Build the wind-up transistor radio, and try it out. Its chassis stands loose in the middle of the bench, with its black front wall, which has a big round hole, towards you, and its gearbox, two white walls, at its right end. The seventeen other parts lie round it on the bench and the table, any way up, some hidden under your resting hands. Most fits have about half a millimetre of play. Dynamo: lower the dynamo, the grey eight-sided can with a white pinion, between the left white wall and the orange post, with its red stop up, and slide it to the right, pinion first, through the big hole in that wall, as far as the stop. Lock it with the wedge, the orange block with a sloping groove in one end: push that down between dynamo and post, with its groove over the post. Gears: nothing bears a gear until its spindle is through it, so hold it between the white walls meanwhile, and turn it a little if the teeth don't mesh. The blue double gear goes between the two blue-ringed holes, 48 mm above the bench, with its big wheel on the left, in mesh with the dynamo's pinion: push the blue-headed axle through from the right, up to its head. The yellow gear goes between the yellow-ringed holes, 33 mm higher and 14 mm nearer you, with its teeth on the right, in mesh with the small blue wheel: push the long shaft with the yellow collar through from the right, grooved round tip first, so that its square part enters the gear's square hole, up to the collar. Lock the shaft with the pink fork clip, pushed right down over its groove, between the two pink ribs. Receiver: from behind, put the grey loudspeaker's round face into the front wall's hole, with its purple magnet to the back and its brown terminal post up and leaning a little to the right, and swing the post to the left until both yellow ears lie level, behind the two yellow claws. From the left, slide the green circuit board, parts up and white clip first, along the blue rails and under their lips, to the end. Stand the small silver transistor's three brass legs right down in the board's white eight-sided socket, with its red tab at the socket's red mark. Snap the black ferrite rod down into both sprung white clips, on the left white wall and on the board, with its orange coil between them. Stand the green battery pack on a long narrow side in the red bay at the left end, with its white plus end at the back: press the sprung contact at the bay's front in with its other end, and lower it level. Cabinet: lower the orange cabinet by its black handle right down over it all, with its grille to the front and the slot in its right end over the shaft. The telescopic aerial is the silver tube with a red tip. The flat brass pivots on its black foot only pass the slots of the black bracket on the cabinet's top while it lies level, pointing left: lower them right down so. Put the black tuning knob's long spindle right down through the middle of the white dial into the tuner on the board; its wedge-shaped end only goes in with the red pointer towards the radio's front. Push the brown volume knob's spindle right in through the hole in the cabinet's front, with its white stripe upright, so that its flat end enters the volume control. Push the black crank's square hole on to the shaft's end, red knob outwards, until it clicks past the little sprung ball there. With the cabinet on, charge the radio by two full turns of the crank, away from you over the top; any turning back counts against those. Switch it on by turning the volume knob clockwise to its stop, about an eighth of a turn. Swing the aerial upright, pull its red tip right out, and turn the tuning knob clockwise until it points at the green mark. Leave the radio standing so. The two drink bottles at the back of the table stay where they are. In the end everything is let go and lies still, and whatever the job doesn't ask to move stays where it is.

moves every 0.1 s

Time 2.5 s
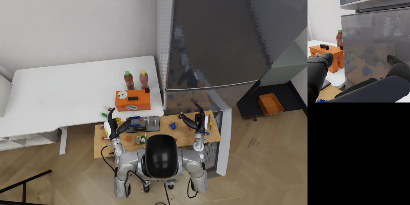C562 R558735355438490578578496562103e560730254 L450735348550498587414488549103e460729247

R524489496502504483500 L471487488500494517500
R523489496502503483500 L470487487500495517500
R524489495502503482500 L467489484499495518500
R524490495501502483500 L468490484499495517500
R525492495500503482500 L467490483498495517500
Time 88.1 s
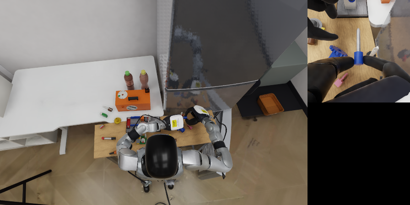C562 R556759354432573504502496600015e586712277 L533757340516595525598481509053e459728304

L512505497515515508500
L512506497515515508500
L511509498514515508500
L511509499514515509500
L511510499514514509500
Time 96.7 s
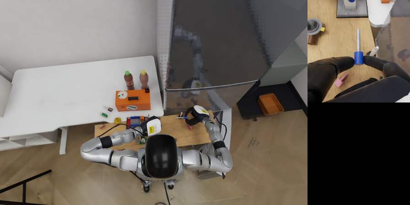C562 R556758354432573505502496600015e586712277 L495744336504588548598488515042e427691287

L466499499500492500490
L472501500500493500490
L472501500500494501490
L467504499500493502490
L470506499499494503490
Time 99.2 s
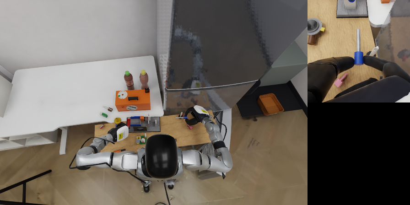C562 R556758354432573505502496600016e586712277 L439767337472579554596517524042e426686278

L487512494498500504490
L492506496
L495503497499499501490
L497503497500500501490
L498503498
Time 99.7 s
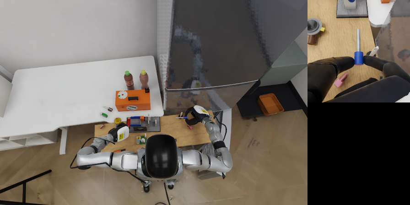C562 R556758354432573505502496600016e586712277 L440768337474579555596516523042e426688279

L498502498500500500490
L497502498
L495502497
L492502497
L491503496499498502490
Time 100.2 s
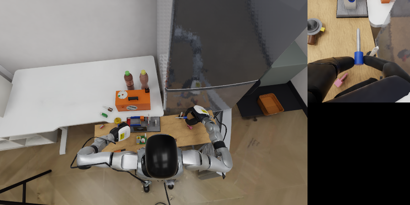C562 R556758354432573505502496600016e586712277 L442767338476579557597514521042e425689279

L490503496498498502490
L490503496498498502490
L490504495498498502490
L491503496499498502490
L493503497
L495502498
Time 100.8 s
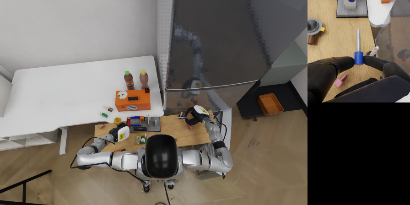C562 R556758354432573505502496600016e586712277 L440768337474579555596516522042e425689279

L497501499
hold
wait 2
L500504500500499499490
L500507501500499498490
L500508501501498498490
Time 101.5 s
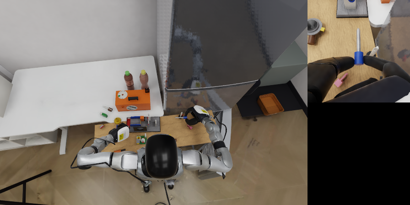C562 R556758354432573505502496600016e586712277 L440769337474579555596516523042e425690279

L501507500
L502507500
L501505501
L501505500
L501505500
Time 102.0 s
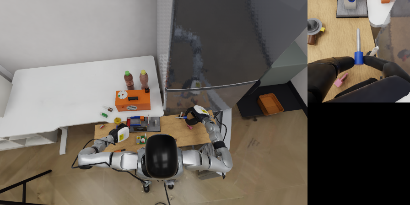C562 R556758354432573505502496600016e586712277 L439772337473579555596515525042e425692279

L502504500
L502503500
L503501499
L503501499
L503500499
L503500500
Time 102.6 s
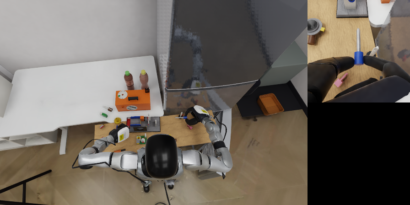C562 R556758354432573505502496600016e586712277 L439773337473579555596515525042e425693280

L503500499
L502500499
L502500500
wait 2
L501500500500500499521
L501500500500500499521
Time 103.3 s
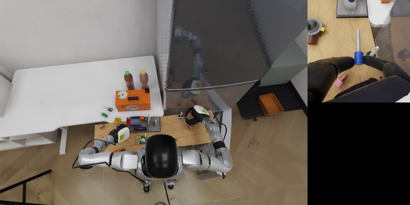C562 R556758354432573505502496600016e586712277 L440773337474579556596514524044e425693279

L500500500500500499518
L499500501500499500507
L498491501500499500505
L498482500
L501470501500499500505
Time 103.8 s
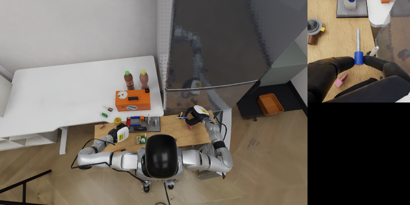C562 R556758354432573505502496600016e586712277 L439769337473579555596515525048e425690279

L505462504500499498500
L517462511501496493500
L527466517502493487500
L533484519502490483500
L529498519502488483500
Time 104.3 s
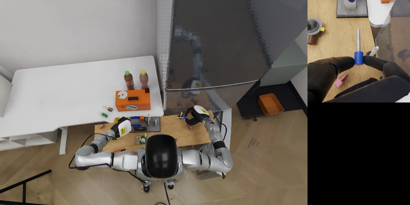C562 R556758354432573505502496600016e586712277 L447757342479581555594501534049e426683278

L526507518501487484500
L523507518501487484500
L520506515500486484500
L518505513499485483500
L513503510498484484500
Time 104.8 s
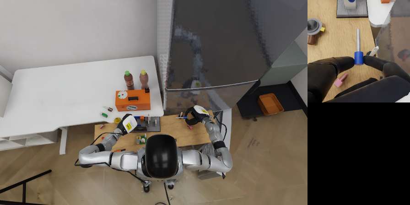C562 R556758354432573505502496600016e586712277 L456762347488585551584482551049e426693281

L513501509498485484500
L510498507498485484500
L507497506498485485500
L504495503497485486500
L503494502497486486500
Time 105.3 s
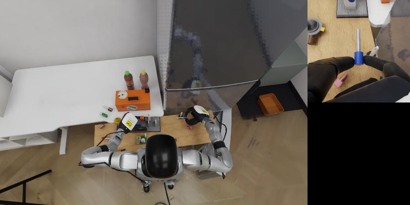C562 R556758354432573505502496600016e586712277 L459764348496590543561468573049e426699281

L500491499497486487500
L498490497497486487500
L494487494497485487500
L490486491496483488500
L485480486496482489500
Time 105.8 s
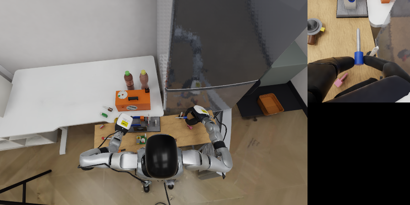C562 R556758354432573505502496600016e586712277 L454763343502594534534468588049e426695279

L483476482496482490500
L490479489499489493500
L491485490499490494500
L488490488498490495500
L483492485497489497500
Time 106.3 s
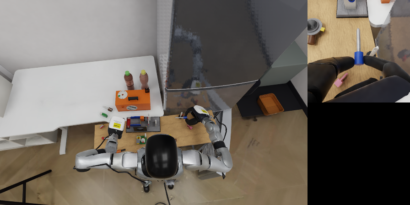C562 R556758354432573505502496600016e586712277 L446758335502596527510473596049e426686276

L492501493499493497500
L499508501501497498500
L501511505
L497509504
L499507504
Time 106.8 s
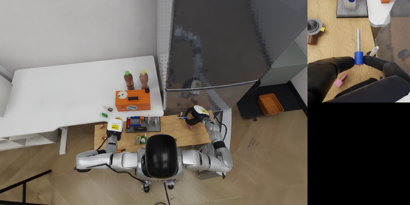C562 R556758354432573505502496600016e586712277 L444762334503597526503474596049e425688276

L501504504501502501500
L500501504501501501500
L497499504501500502500e500503495
L496498504e500502495
L496494507503501502500
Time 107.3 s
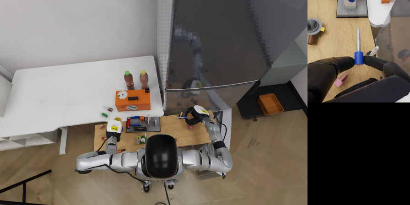C562 R556758354432573505502496600016e586712277 L442765333501597523500477597049e425690275

L499491511504502502500
L502494506502502501500
L503496504502502501500
L503495505503503501500
L504495505503503501500
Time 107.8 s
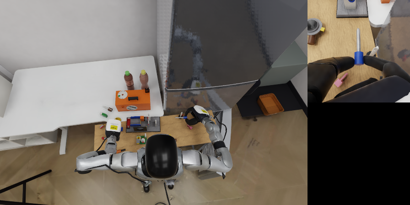C562 R556758354432573505502496600016e586712277 L441764334500597524501476597049e425690275

L504495505502503501500
L503496504
L502498502
L502498502
L502499501
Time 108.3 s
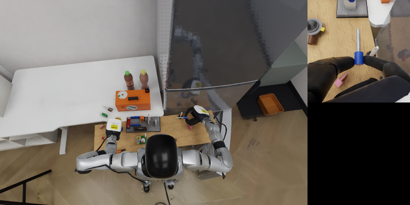C562 R556758354432573505502496600016e586712277 L441763335500597526503474597049e425690275

hold
hold
hold
hold
L500506503496500499493
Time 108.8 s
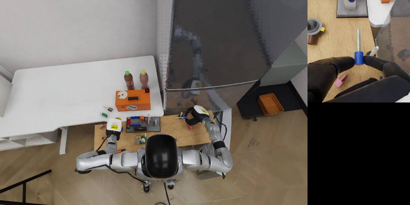C562 R556758354432573505502496600016e586712277 L442763335500597525503475597049e425690275

L500511505491501498493
L499516507487501497500
L497518506486501497500
L496513503490500498500
L497512501494499499500
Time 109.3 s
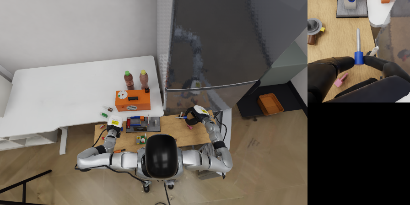C562 R556758354432573505502496600016e586712277 L442768338505599511505489599049e425691277

L498511502497499500500
L497510504
L496506503
L496506502
L497507503
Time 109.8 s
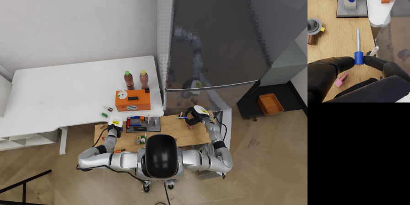C562 R556758354432573505502496600016e586712277 L442771338505599509505491599049e425694278

L498507503
L498506501499500500500
L498504498
L498503498
hold
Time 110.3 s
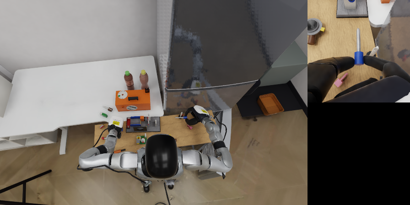C562 R556758354432573505502496600016e586712277 L443773338505600508506492600049e425696278

hold
hold
L498500501
hold
hold
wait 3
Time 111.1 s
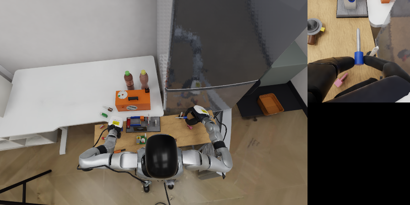C562 R556758354432573505502496600016e586712277 L442773338505600508505491599049e425696278

L500500500500499500460
L500500500500499500460
L500500500500500500479
L500500500500500500479
L501500500500500500479
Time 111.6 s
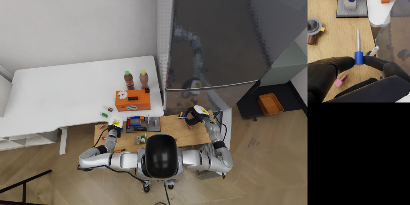C562 R556758354432573505502496600016e586712277 L442773338505600508505491599028e425696278

hold
hold
hold
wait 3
R498496494503500500490 L500490499
R497492487507500500490 L499481498
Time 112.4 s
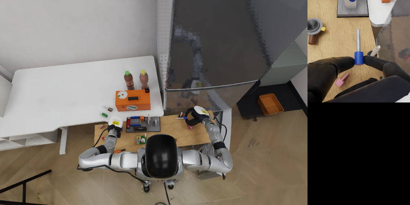C562 R556759352432573505503495600016e586712275 L442772338504600508505491599028e425695278

R490492477513500501490 L502475501500500498490
R483492473518500501490 L507475506500500496490
R483493480515499501490 L507482506500500496490
R480495487515498500490 L515483512501500496490
R478500489515498500490 L522481519501500495490
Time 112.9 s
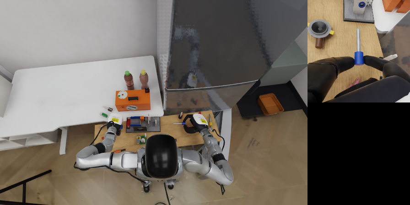C562 R551759343432570520505476597016e583713262 L445763341508599508505491599028e426689278

R473507483516499501490 L526477525502500495490
R467512486515498501490 L528479524502500495490
R464513493516498502490 L530482522501500495490
R465515497514498501490 L529483521502500496490
R462516503514497501490 L527483520503500497490
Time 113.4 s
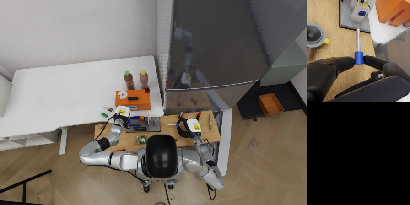C562 R541762342432562538506453588016e575722258 L458756350517598510505490599028e426695284

R459515510514497501490 L527485518502500497490
R460515511513497502490 L525488515502500497490
R462514507510497501490 L528488513502500497490
R462512505509496501490 L531487513502500497490
R465508504507496501490 L529487513502501497490
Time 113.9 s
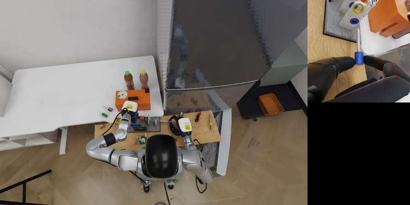C562 R529766350431553550506436576016e567731265 L472751356523597510505488599028e430703293

R480507501503497500490 L530488510502500497490
R493506498500499499490 L532489509503500496490e517516523
R500505498500500499490 L532489509503500496490e519515523
R497502498 L530488508504500496490
R494501497 L530488508504500497490
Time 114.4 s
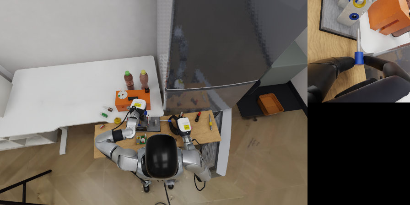C562 R530768351434554552505434575016e566733267 L487748358530595510506488599028e437708303

R490499496 L529491504503500497490
R489500496500497501490 L526494502502500497490
R489500496499497501490 L519496501502499497490
R489500496499497501490 L516495502503499497490
R490499496499498502490 L513495502504500498490
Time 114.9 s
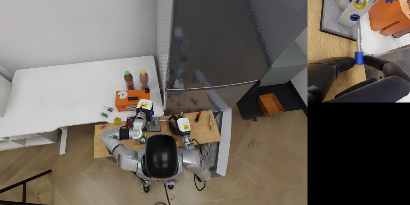C562 R529768351433554551504434575016e566733267 L497748357534593510505488599028e444711309

R492499497 L513495502504501498490
R496500498 L512496501503501498490e509510501
R498500499 L512496502503501498490e509512500
L511496502504500498490
L509496503505500498490
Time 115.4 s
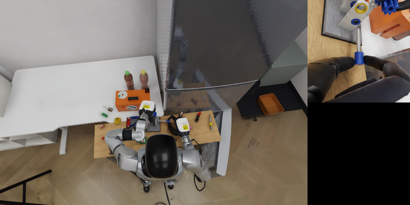C562 R527768350432553550504434575016e565733267 L501749356537592510505487599028e447715309

L508500501504501498490
L506503500503501498490
L506502501503501499490
L505501502504501498490e503514490
L502500503503500499490e502512490
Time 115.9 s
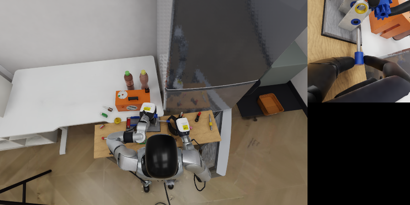C562 R527768350432553550505434575016e565733267 L502753354539592510504488599028e448718307

L499499504
L498501502500500502490
L497502501
L496502500500500502490
L499499501
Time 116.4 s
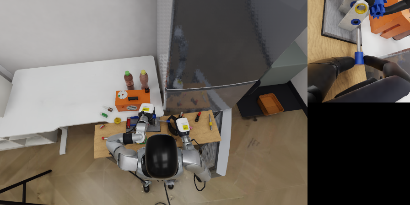C562 R527768350432553550505434575016e565733267 L500755354537592510502489599028e447721304

L501497502
L503496502e503504498
L504496502
L503494504
L503493505503500500490
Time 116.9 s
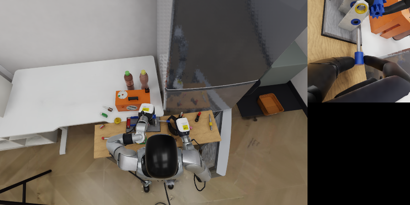C562 R527768350432553550505434575016e565733267 L500755354537592510502489599028e447721304

L503495503
L502497502
hold
hold
hold
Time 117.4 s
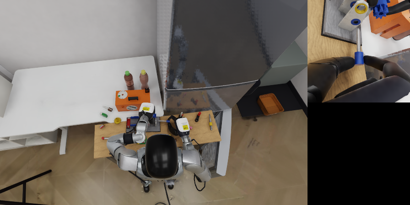C562 R527768350432553550505434575016e565733267 L500754355537592511502487599028e448722304

hold
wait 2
L499503498500500499490
L499506498501500499490
L499507499502500498490
L500505501
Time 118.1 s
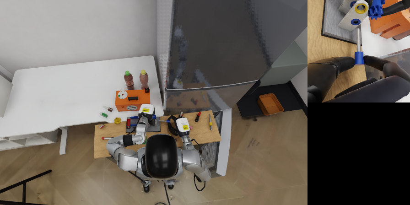C562 R527768350432553550505434575016e565733267 L500757354538592512502486599028e447723302

L499506501
L499505501
L499503501
hold
hold
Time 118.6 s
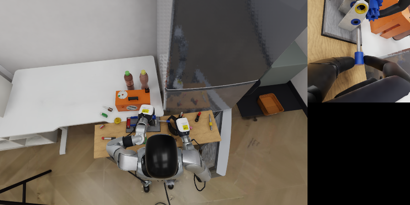C562 R527768350432553550505434575016e565733267 L499758354538592513502486599028e447724300

hold
hold
L498501499
L495503498500500501490
L497503496
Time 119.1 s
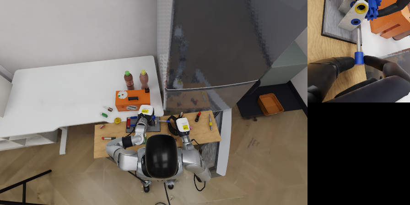C562 R527768350432553550505434575016e565733267 L498759354538592512502486599028e446724299

L499504494
L499503496
L500502495
L500502495
L500502495
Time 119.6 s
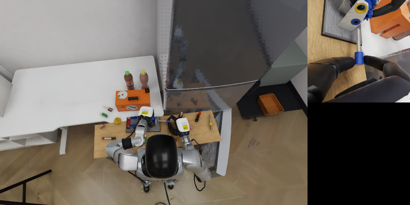C562 R527768350432553550505434575016e565733267 L498761352537592512502486599028e446725297

L500502495
L501503494
L501502495
L500502496
L500502496
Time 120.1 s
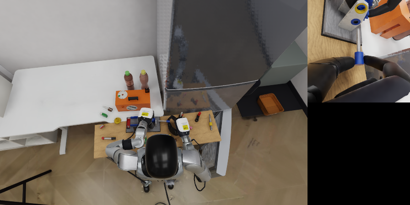C562 R527768350432553550505434575016e565733267 L498762350537592512502486599028e446726296

L500502497
L500501498
hold
hold
L500502496
L501504494
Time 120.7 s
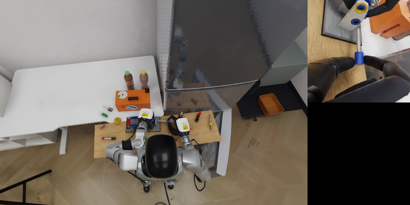C562 R527768350432553550505434575016e565733267 L498763349537592512502486599028e446726295

L501503495
L501504498
L501505499
L500507500
L500507501
